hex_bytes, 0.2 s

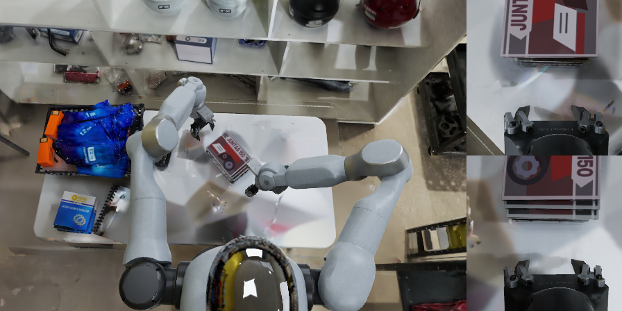R 107 1318 334, -11 98 13, 74 -1 67, 72. L -102 1318 567, 12 98 -14, -74 0 -67, 73. Camera 1333, 1 94 34, 100 -1 0

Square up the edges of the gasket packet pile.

8077DB80B80980E8304C67FF7E680A80B7F28304BA
